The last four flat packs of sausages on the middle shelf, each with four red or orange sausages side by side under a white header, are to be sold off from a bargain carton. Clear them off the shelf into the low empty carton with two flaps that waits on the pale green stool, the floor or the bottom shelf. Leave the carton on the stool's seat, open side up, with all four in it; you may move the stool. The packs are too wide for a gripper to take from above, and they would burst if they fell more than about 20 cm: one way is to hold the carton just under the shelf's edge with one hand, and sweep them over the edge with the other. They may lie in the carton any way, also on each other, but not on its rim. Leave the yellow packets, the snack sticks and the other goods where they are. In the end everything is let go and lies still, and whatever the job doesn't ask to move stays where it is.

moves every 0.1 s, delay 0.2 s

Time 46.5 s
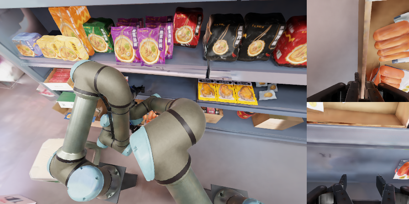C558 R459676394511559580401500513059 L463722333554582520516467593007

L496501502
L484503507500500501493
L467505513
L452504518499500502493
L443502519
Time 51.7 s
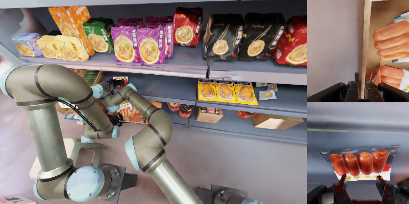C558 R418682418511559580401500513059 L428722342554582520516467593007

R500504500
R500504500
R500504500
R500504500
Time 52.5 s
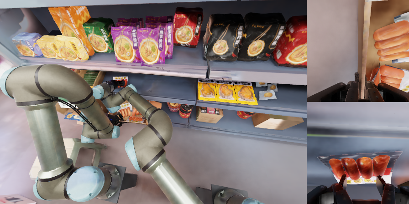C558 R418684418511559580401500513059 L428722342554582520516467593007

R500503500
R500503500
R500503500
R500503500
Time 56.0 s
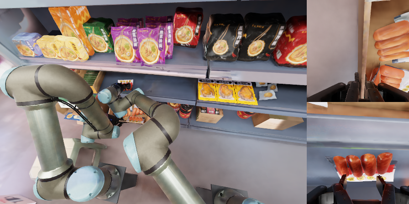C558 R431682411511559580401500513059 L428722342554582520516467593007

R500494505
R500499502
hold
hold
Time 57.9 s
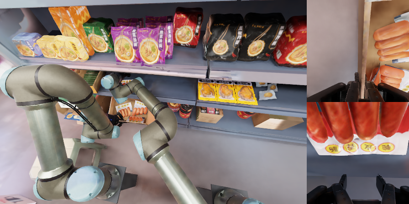C558 R429679436509556582401501510059 L428722342554582520516467593007

R500498500
R500498500
R500496501
R500497501
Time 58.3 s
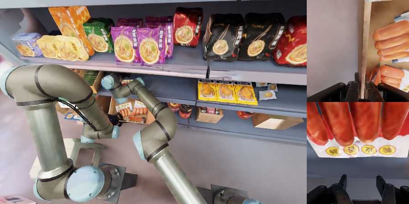C558 R429680436509556582401501510059 L428722342554582520516467593007

hold
hold
hold
hold
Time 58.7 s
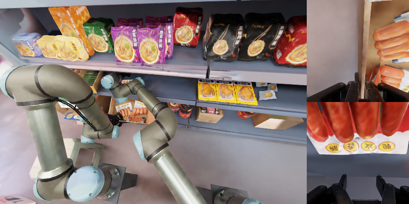C558 R429679436509556582401501510059 L428722342554582520516467593007

R500503499
R500504499
R500507499499499500500
R500508499
R500512498499500501500
R500512498499500501500
R500514497
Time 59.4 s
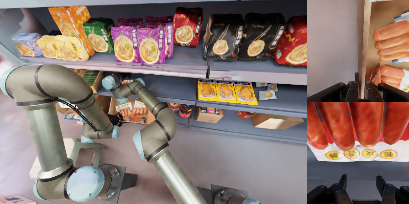C558 R429682435508557582400501510059 L428722342554582520516467593007

R500516496498500500500
R500510494
R500508491
R500504488499501500500
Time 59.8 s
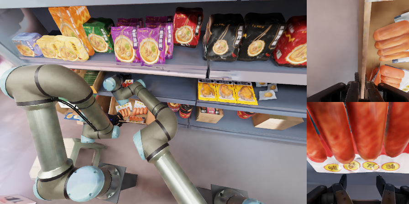C558 R429687434508559581401500510059 L428722342554582520516467593007

R499499487
R499498485
R499498484501501500500
R500497484
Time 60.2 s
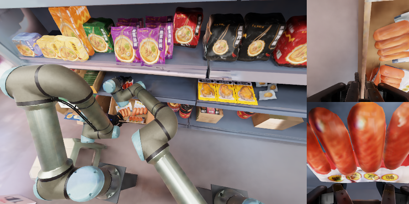C558 R430689430509560580401500511059 L428722342554582520516467593007

R500498485500502500500
R500498485
R499498485500502500500
R499498484
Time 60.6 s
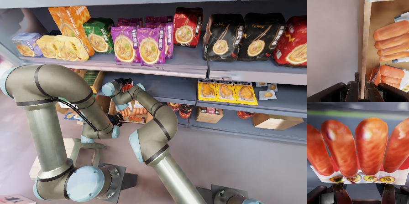C558 R430688424511559580401501513059 L428722342554582520516467593007

R499499484501502500500
R500499484
R499499485
R500499485500501500500
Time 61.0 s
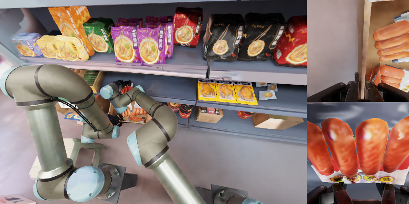C558 R430688418512559580401501515059 L428722342554582520516467593007

R499499485
R500499484
R499499484500501501500
R500499484
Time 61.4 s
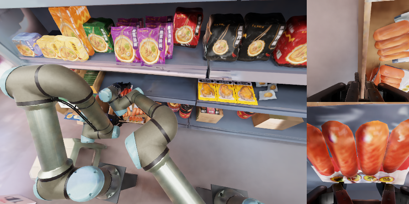C558 R430688413513559580401501516059 L428722342554582520516467593007

R499499484
R499496485500499500500
R499494487
R499494490500498500500
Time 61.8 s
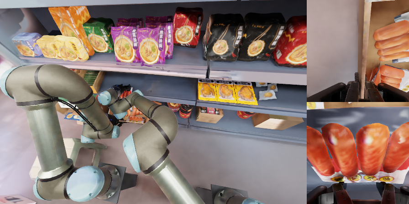C558 R430688407513559580401500517059 L428722342554582520516467593007

R499489489500496500500
R499484486500495500500
R499479486500494500500
R499481487501494500500
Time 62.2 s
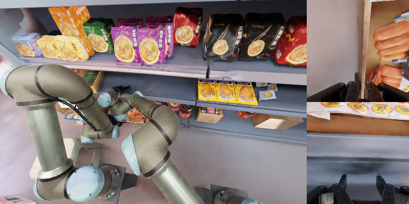C558 R431684403510559580401500512059 L428722342554582520516467593007

R499485491501495500500
R500489494
R499494497
R499497499
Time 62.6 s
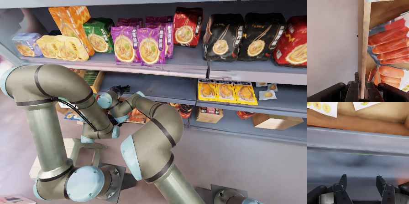C558 R430679400506559581400500507059 L428722342554582520516467593007

hold
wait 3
L499497497498500500493
L499494493497500500493
L497487483493499501493
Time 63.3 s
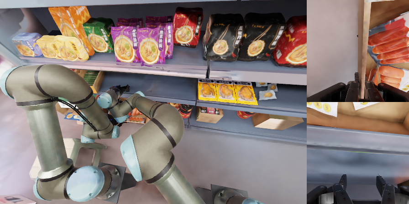C558 R430679399505559581400500507059 L428722342554582520516467593007

L496483476491499502493
L493477470488500502493
L491475467488501502493
L484472466490501502493
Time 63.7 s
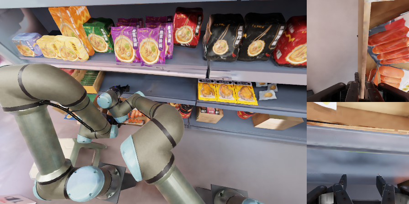C558 R430678399505559581400500507059 L427716334553584511516477596007

L479471467492501502493
L472470469496502501493
L469470470498503500493
L470473473
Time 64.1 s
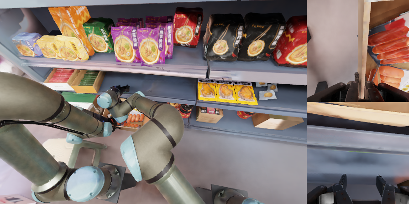C558 R430678399505559581400500507059 L420705322551586500518489598007

L473476477500502500493
L481483485
L486488489
L494495495
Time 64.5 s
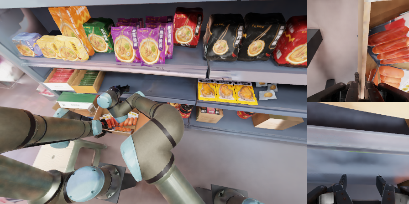C558 R430678399505559581400500507059 L410696313551586499521488597007

L497498498
hold
hold
L496500501500499500493
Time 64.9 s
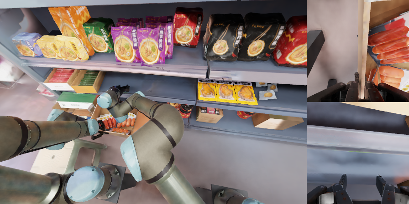C558 R430678399505559581400500507059 L408695312551586499521488597007

L485500502500494501493
L470501503500485501493
L453501502499476501493
L439502499499470500493
L428501493500465500493
L420502484500461501493
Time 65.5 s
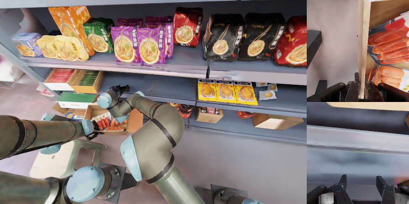C558 R430678399505559581400500507059 L393695313549586512495489599007

L415501473500458501493
L413502461500457500493
L415502450500457500493
L422502443500459500493
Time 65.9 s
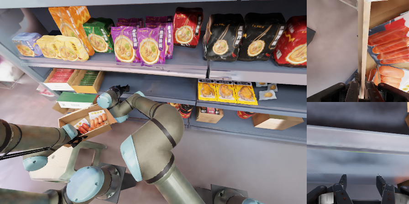C558 R430678399505559581400500507059 L363696304536587535446489584007

L432501439500462500493
L443502439501466499493
L456501444501471499493
L468501456501478500493
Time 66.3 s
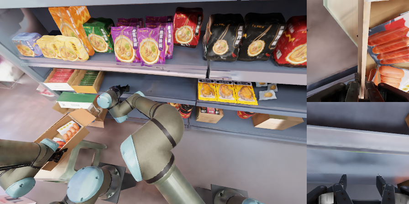C558 R430678399505559581400500507059 L337697282515586548413489548007

L482500472500487500493
L492500488500495500493
L498500497
hold
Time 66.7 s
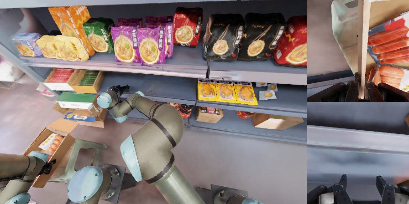C558 R430678399505559581400500507059 L328697269505586551405489529007

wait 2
L499508500
L500524500
L500530500
L502520500
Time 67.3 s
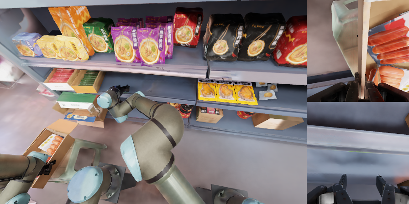C558 R430678399505559581400500507059 L328700270505586551405489529007

L502506499
L502502499
L502502499
L502502499
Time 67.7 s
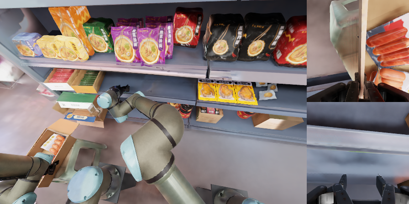C558 R430678399505559581400500507059 L328704270505586551405488529007

L502501499
L502501499
L501501499
L501501499
L501501499500500500538
L501501499500500500538
R500499500 L501500499500500500538
L501500499499500499525
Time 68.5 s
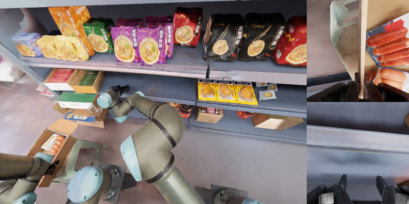C558 R430678399505559581400500507059 L328705270505586551405488529018

R500495497 L501495497499500500513
R500490494 L499491494
R499479487 L498479488
R498472483 L498472483
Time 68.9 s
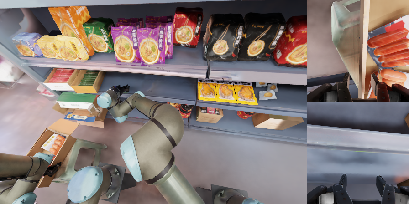C558 R430677398505559581400500506059 L328703269505586550405488529045

R498462477 L497460478
R498458474 L497456475
R498458475 L496457475
R498463478 L496463478
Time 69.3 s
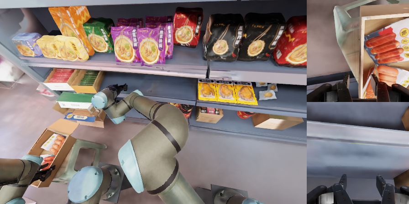C558 R430664391505559581400500506059 L328691261505586550405489529045

R499475484 L497474485
R499483488 L498481490
R499493495 L499491495
R500497498 L499496498
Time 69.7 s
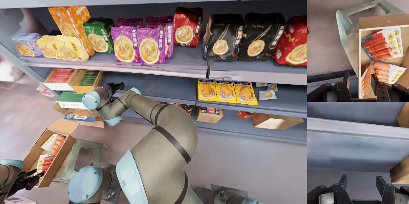C558 R429654384505559581400500506059 L327680255505586550405489529045

hold
hold
hold
hold
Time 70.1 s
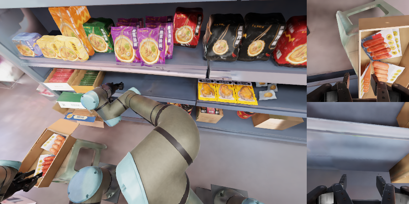C558 R429653384505559581400500506059 L327679254505586550405489529045

hold
hold
hold
hold
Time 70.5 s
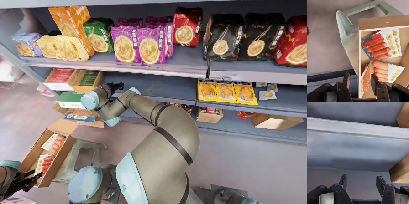C558 R429653384505559581400500506059 L327679254505586550405488529045

hold
hold
hold
hold
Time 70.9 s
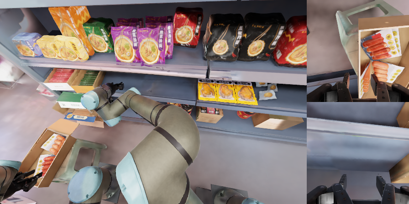C558 R429653384505559581400500506059 L327679254505586550405488529045

hold
hold
hold
hold
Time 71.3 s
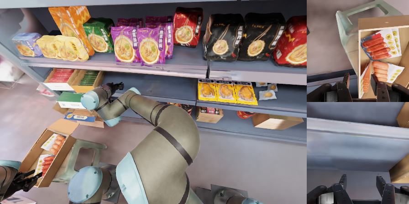C558 R429653384505559581400500506059 L327679254505586550405488529045

done
